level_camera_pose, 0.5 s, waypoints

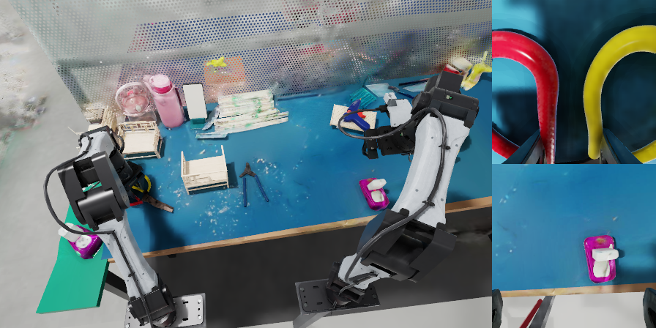R 330 580 438, -5 92 40, 99 1 11, 96. L -383 832 464, 12 99 -11, 50 3 86, 38. Camera 847, -2 83 56, 100 2 0
R582645360495592540599501511096 L404708366512599489550503586038

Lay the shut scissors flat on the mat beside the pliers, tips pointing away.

R582645360495592540599501511097 L404698366512599490550503586000
